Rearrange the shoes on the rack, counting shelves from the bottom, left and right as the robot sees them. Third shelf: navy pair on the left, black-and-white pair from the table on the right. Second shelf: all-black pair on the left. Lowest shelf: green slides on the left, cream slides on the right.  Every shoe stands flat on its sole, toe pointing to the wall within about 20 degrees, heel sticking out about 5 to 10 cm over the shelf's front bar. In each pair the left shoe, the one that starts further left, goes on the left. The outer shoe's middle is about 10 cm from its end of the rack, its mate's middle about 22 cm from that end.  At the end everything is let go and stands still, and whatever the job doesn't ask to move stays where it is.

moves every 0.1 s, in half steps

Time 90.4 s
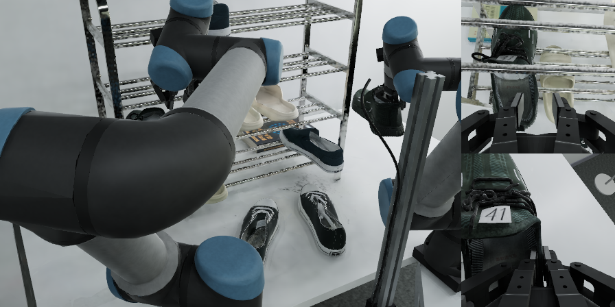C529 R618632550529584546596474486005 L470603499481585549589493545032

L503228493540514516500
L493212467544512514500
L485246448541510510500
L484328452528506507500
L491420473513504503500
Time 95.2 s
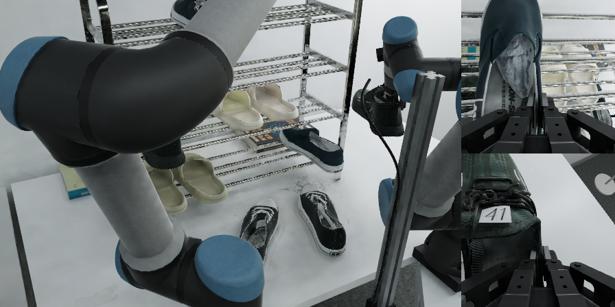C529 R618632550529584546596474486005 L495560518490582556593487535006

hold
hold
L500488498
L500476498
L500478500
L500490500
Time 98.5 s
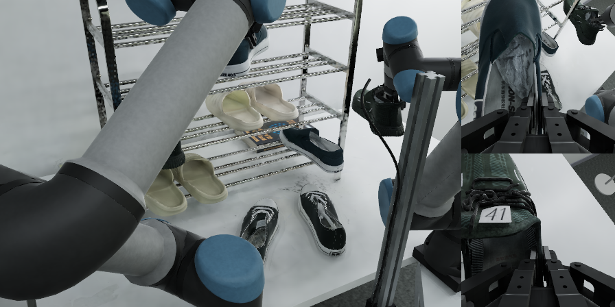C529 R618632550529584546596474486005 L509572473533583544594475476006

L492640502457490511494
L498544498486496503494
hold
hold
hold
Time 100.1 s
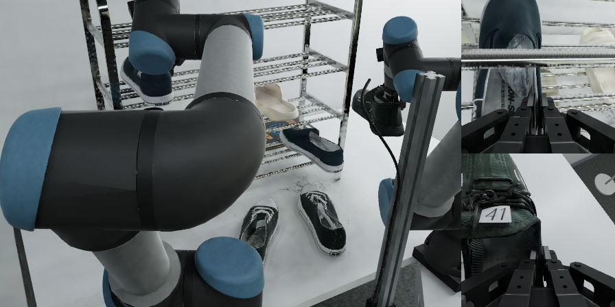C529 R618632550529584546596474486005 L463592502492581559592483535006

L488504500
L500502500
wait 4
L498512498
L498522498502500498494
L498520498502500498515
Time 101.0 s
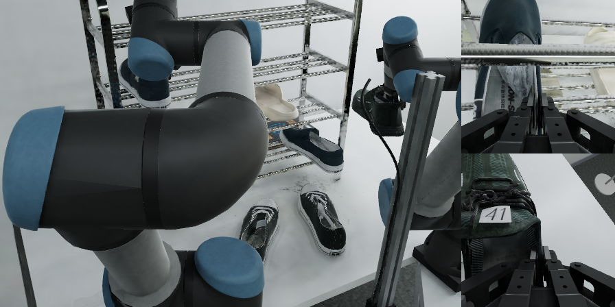C529 R618632550529584546596474486005 L462595502492580559592483535006

L500508498502500498515
L500500498500500500515
hold
hold
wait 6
L502468481
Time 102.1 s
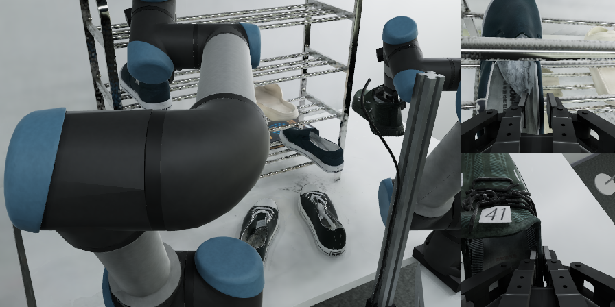C529 R618632550529584546596474486005 L462595502493580559592482535020

L505438462
L508412447
L508412447
L505442466
L501474485
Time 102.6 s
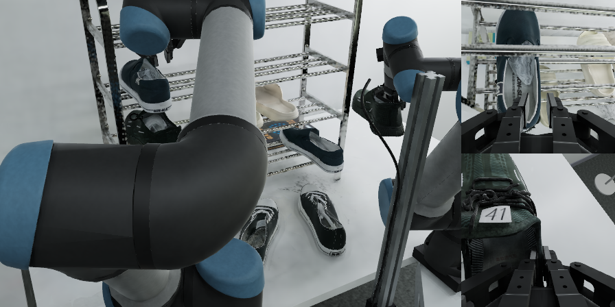C529 R618632550529584546596474486005 L463580492493580559592482535020

hold
hold
L485504495498496500500
L447520472497486505500
L397540437491474508500
L361560398488464511500
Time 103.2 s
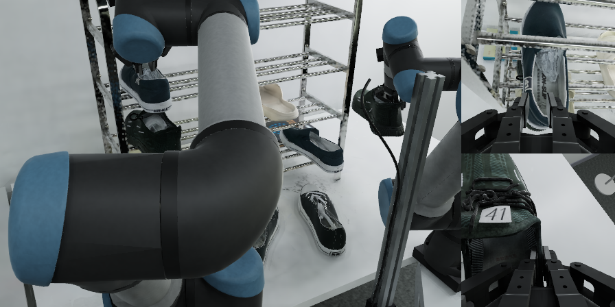C529 R618632550529584546596474486005 L451584485484582555588486545020

L347570368484458509500
L355574348482456510500
L377568347481458508500
L407558366483466506500
L444538407488478502500
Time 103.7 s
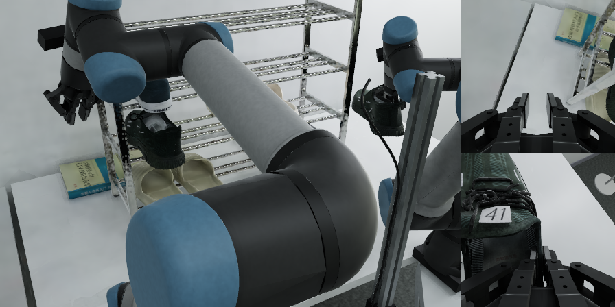C529 R618632550529584546596474486005 L424598455465586537571499570020

L477520456494490501500
L496506489
hold
hold
hold
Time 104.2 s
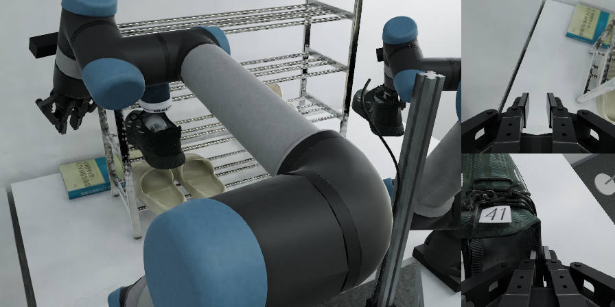C529 R618632550529584546596474486005 L422600451464587534569500572020

L500502498500500500540
L499502496500500500540
L499500496500500500540
L500500498500500500540
L502500500500500500539
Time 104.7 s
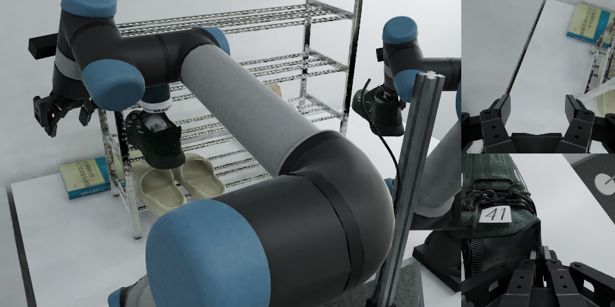C529 R618632550529584546596474486005 L422600451464587534569500572064

L500498500500500500527
L500498500500500500515
hold
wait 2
R496504491
R483512465502502498495
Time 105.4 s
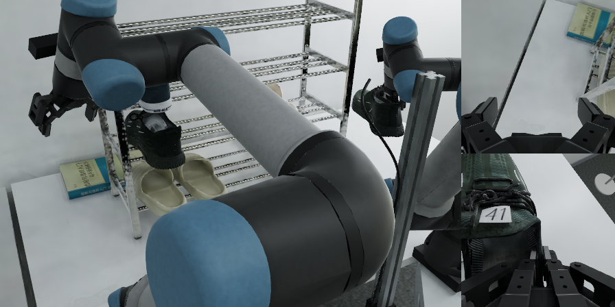C529 R618632549530584546596474486005 L422600451464587534569500572085

R469526429502504498495
R460538394503506495495
R463548371505506493495
R476552360508504490495
R491552363512504489495
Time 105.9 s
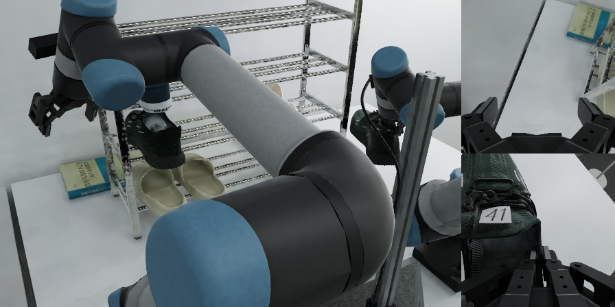C529 R611640527535581548594471481005 L422600451464587534569500572085

R505550374516502491495
R515546395518500490495
R522540416519498492495
R519532443517496494495
R513520465512498498495
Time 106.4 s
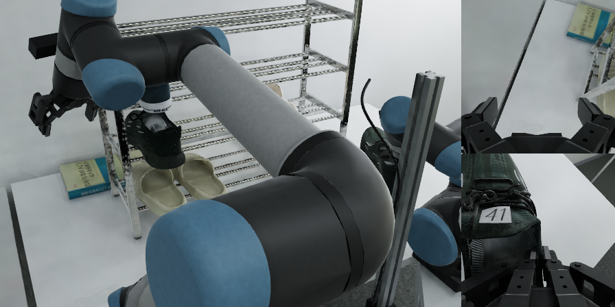C529 R614650504540570559592467477005 L422600451464587534569500572085

R507510484506498499495
R503502495
hold
hold
hold
R484496501498494502495
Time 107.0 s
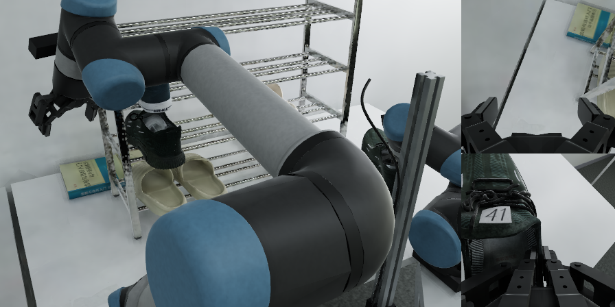C529 R614651503539570560592468478005 L422600451464587534569500572085

R436482505497474505495
R368462502492448512495
R302446489489424515495
R259440459487410517495
R240442424489402517495
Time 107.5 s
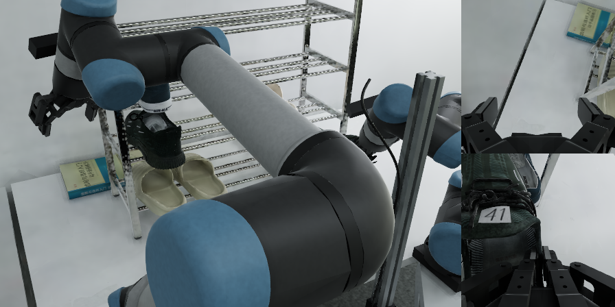C529 R578642499501576565594477526005 L422600451464587534569500572085

R254452395489406515495
R300462388492422512495
R370478414495448507495
R440490457499476504495
R483496489
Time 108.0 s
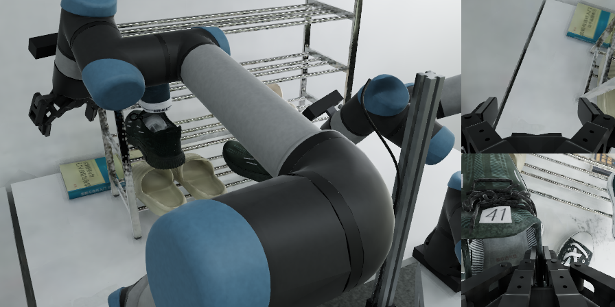C529 R545636482468578554574485566005 L422600451464587534569500572085

R496496499
R496496501
R498498500
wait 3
R491494504500502500495
R471484516498508498495
R441470532497518495495
R414460550494526493495
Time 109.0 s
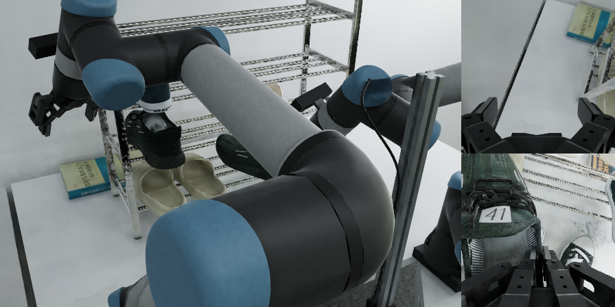C529 R538632485473579555578485561005 L422600451464587534569500572085

R391458565494532491495
R375462578494534491495
R365470587498538488495
R365480591500538488495
R369494590500538490495
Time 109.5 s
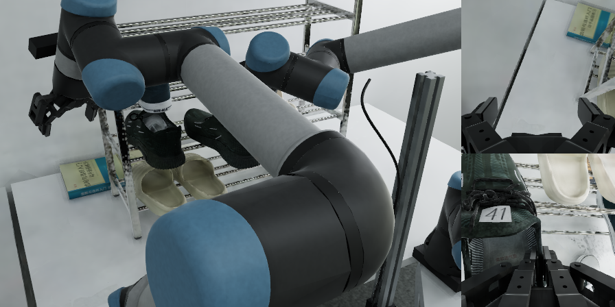C529 R509624503495582558590479538005 L422600451464587534569500572085

R385506585500534492495
R401516573500530492495
R426516558502522491495
R454514536501514496495
R483508518502506498495
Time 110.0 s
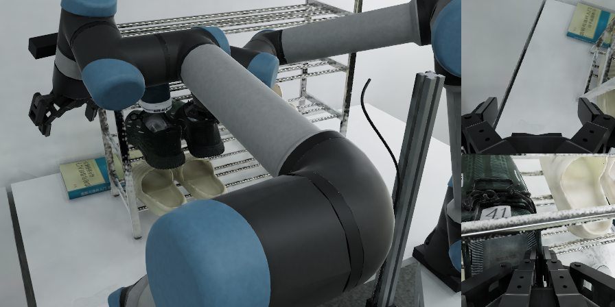C529 R490627516509581558595475521005 L422600451464587534569500572085

R499504504
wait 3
R500504502
R500506502500498498495
R500504502500498498527
R500502502500498500527
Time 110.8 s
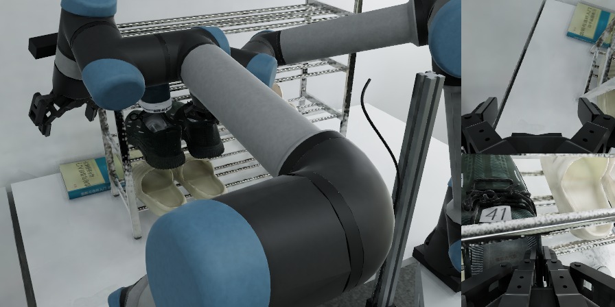C529 R490627517510581558594474521011 L422600451464587534569500572085

R500502500500500500527
R500502500500500500515
hold
hold
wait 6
R498470480
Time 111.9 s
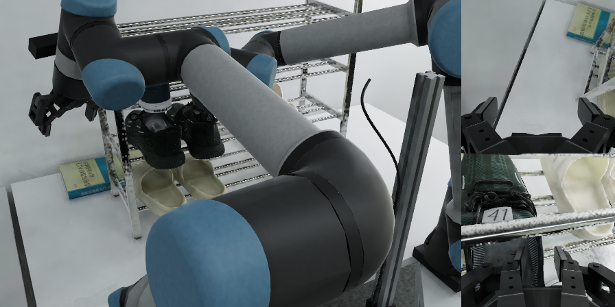C529 R490627517510581558594474521032 L422600451464587534569500572085

R494438462
R492412449
R492408449
R493438467
R497468484
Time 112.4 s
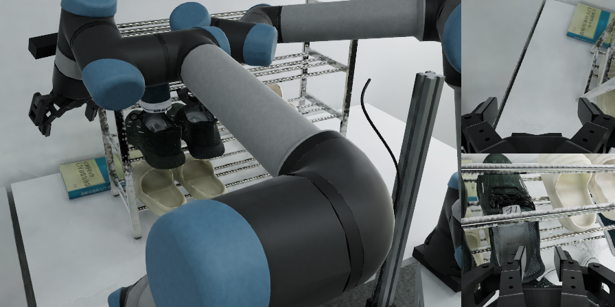C529 R489613508510581558594473521032 L422600451464587534569500572085

R500494498
R500494500
R500494500
R500496500
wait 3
R518498507504498499500
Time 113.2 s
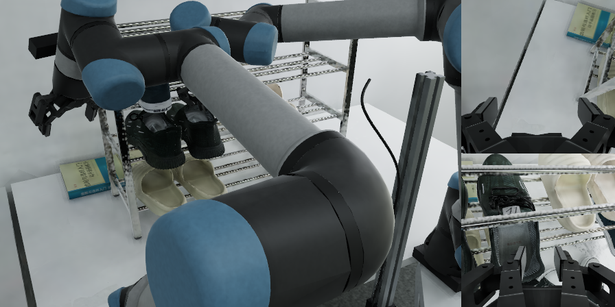C529 R489612508510581558594474521032 L422600451464587534569500572085

R553500518512496498500
R569500521515494495500
R548502515511496496500
R515500505
hold
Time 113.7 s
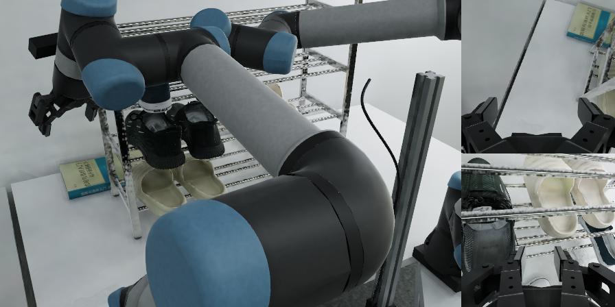C529 R498612510510576564593470521032 L422600451464587534569500572085

R500504500
R500504500
R500504500
R500504500
R500504500
R500504500
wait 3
R500504502500500502500
R500510510503500504500
R502518522506500509500
R506524531509500513500
R512528540511500516500
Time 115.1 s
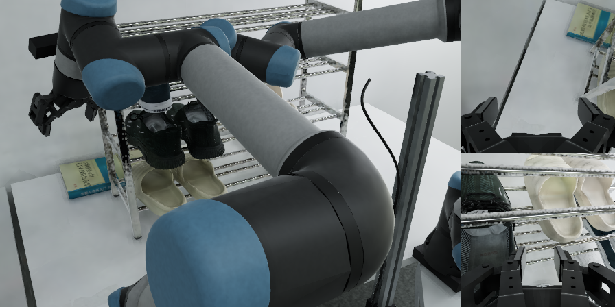C529 R498616514505574567594475521032 L422600451464587534569500572085

R519530545514500518500
R528530547518502519500
R536528548518502519500
R546526546520504518500
R555522542520504518500
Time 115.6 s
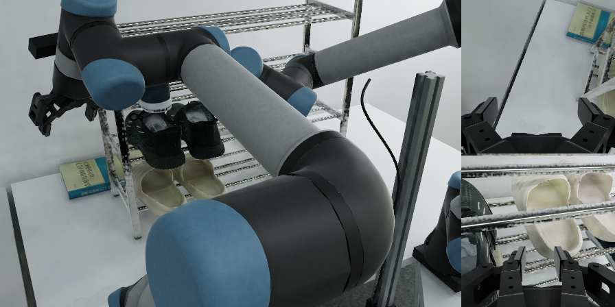C529 R505624524497565576598485516032 L422600451464587534569500572085

R562518534520504518500
R563512528518504517500
R562508522517504515500
R557504517515504513500
R545500511512504510500
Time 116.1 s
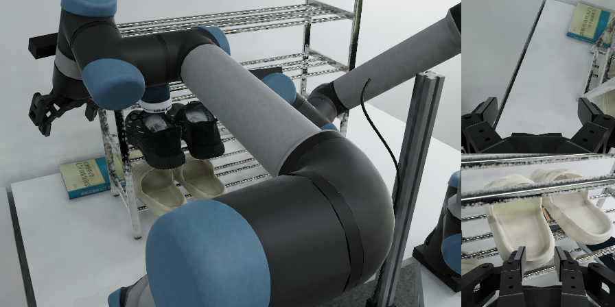C529 R518628530492553584599495512032 L422600451464587534569500572085

R530496506507502507500
R513496503
R505494503
R500494502
R500496500
R500496500
R500494500
R500496500
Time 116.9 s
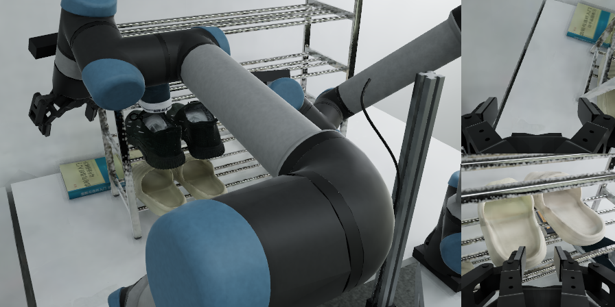C529 R521628531492551585599497511032 L422600451464587534569500572085

hold
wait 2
R498504511
R498510521
R498516529
R496518529500502498500
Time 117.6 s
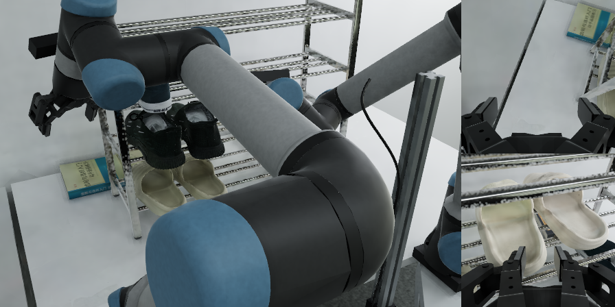C529 R521629534492551586599497511032 L422600451464587534569500572085

R495520527
R497516523
R498516521
R498514519
R498516519
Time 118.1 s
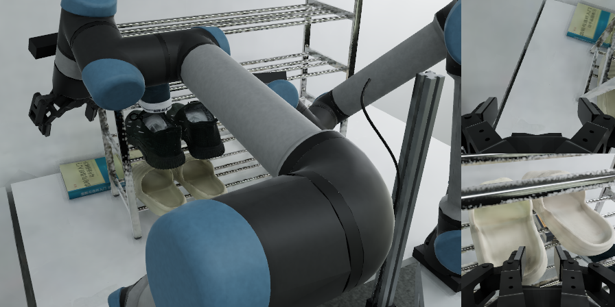C529 R520632539493551586599496511032 L422600451464587534569500572085

R497514517
R497512517
R497512515
R497510515
R497510513
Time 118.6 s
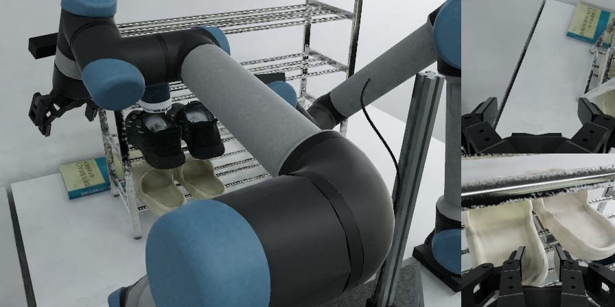C529 R520634542493551586599496511032 L422600451464587534569500572085

R498510511
R498510509
R498508509
R498508509
R500508508
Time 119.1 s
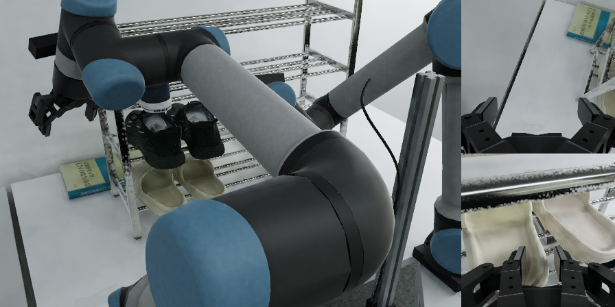C529 R520635544493551586599496511032 L422600451464587534569500572085

R499508506
R499506504498500500469
R498504500498500500469
R498504500500500500469
R500502500500500500484
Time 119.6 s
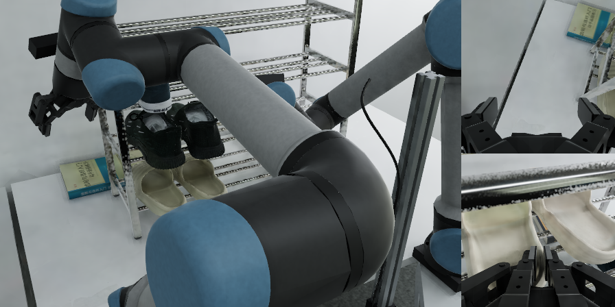C529 R520635544493551585599496510008 L422600451464587534569500572085

R500502500500500500492
R500502500500500500493
R500500500500500500494
R500500500500500500494
hold
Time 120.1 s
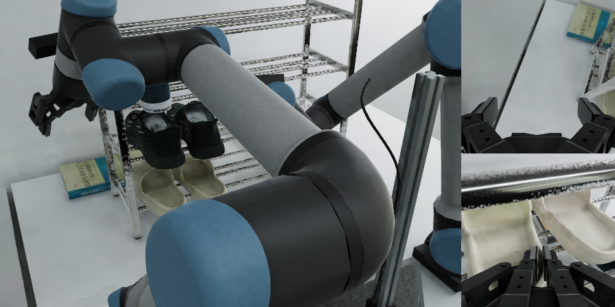C529 R520635544493552585599497510006 L422600451464587534569500572085

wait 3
R500490500
R500478500
R500480500
R500488500
hold
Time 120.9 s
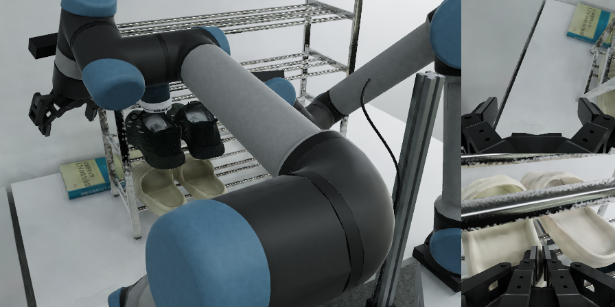C529 R520633544493552585599496510006 L422600451464587534569500572085

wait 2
R505494485500496500494
R525488442502486498494
R552484383504472497494
R583486336505460497494
R607496315507452496494
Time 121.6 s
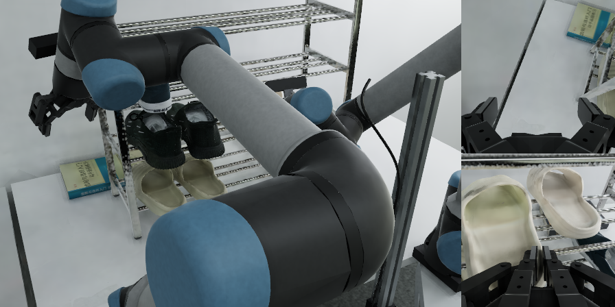C529 R530631523479550584596494528006 L422600451464587534569500572085

R625508320509450496494
R625518340510454498494
R609522376508462498494
R573520420506476499494
R534510465504488499494
